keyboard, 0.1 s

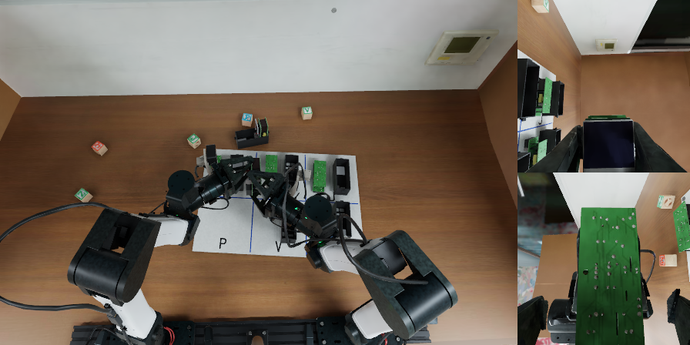R -13 717 332, -80 1 59, 0 100 -2, 93. L -23 719 385, 84 1 55, 1 -100 0, 35. Camera 899, 0 89 45, 100 0 0

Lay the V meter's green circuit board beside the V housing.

R> f1 L> x14
